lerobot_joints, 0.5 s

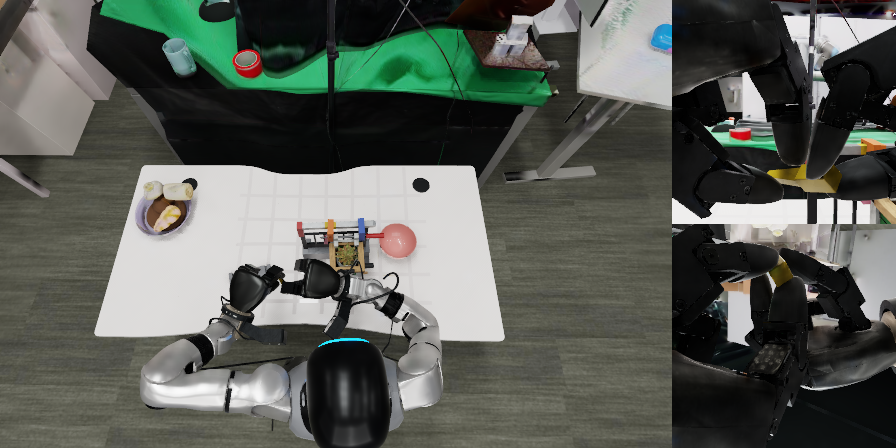R joints -36 -22 47 -6 -53 -20 -22, 235 114 240, 23 76 -61, -17 65 74, 10, tips -8 80 125, 2 100 124, -44 50 62. L joints -71 98 -113 -36 4 8 64, 257 137 235, 46 -44 -77, -49 60 -63, 15, tips -14 -76 124, -12 -100 123, -52 -47 58. Camera 1 3 1077, 42 -2 -91, -8 -100 -2
{"right_j1.pos": -35.8, "right_j2.pos": -22.1, "right_j3.pos": 46.8, "right_j4.pos": -5.7, "right_j5.pos": -53.4, "right_j6.pos": -20.2, "right_j7.pos": -22.1, "right_grip.pos": 9, "right_thumb_x.pos": -7.5, "right_thumb_y.pos": 79.6, "right_thumb_z.pos": 124.8, "right_index_x.pos": 1.8, "right_index_y.pos": 99.5, "right_index_z.pos": 123.7, "right_middle_x.pos": -43.8, "right_middle_y.pos": 50.5, "right_middle_z.pos": 62.1, "left_j1.pos": -71.2, "left_j2.pos": 97.9, "left_j3.pos": -113.1, "left_j4.pos": -36.4, "left_j5.pos": 3.7, "left_j6.pos": 8.1, "left_j7.pos": 64.3, "left_grip.pos": 15, "left_thumb_x.pos": -13.9, "left_thumb_y.pos": -76.1, "left_thumb_z.pos": 124.3, "left_index_x.pos": -12.1, "left_index_y.pos": -100.3, "left_index_z.pos": 123.4, "left_middle_x.pos": -51.6, "left_middle_y.pos": -47.5, "left_middle_z.pos": 58.4}

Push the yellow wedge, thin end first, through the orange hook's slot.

{"right_j1.pos": -34.9, "right_j2.pos": -27.7, "right_j3.pos": 46.8, "right_j4.pos": -15.3, "right_j5.pos": -61.9, "right_j6.pos": -14.6, "right_j7.pos": -11.7, "right_grip.pos": 0, "right_thumb_x.pos": -7.5, "right_thumb_y.pos": 79.6, "right_thumb_z.pos": 124.8, "right_index_x.pos": 1.8, "right_index_y.pos": 99.7, "right_index_z.pos": 123.8, "right_middle_x.pos": -43.8, "right_middle_y.pos": 50.5, "right_middle_z.pos": 62.0, "left_j1.pos": -79.0, "left_j2.pos": 107.8, "left_j3.pos": -107.8, "left_j4.pos": -24.1, "left_j5.pos": 2.4, "left_j6.pos": -15.0, "left_j7.pos": 48.7, "left_grip.pos": 21, "left_thumb_x.pos": -13.8, "left_thumb_y.pos": -76.9, "left_thumb_z.pos": 124.1, "left_index_x.pos": -11.8, "left_index_y.pos": -99.5, "left_index_z.pos": 123.2, "left_middle_x.pos": -51.6, "left_middle_y.pos": -47.5, "left_middle_z.pos": 58.4}
